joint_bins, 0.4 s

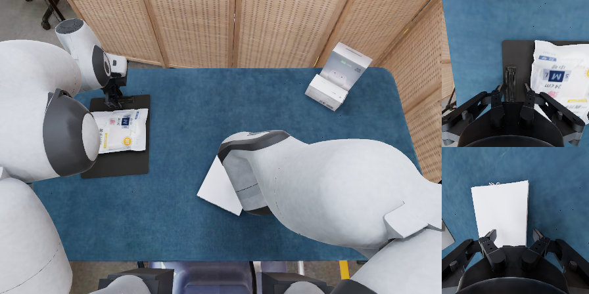R joints 27 10 4 -155 93 170 -82, 350 -86 33, 14 30 -94, -38 -86 -33, 85. L joints 2 42 11 -98 -11 138 57, 654 383 30, -1 0 -100, -99 -10 1, 47. Camera 146 -12 837, 38 1 -93, 3 -100 0

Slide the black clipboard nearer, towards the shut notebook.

128 128 128 128 128 128 128 254 128 128 128 129 128 127 128 29
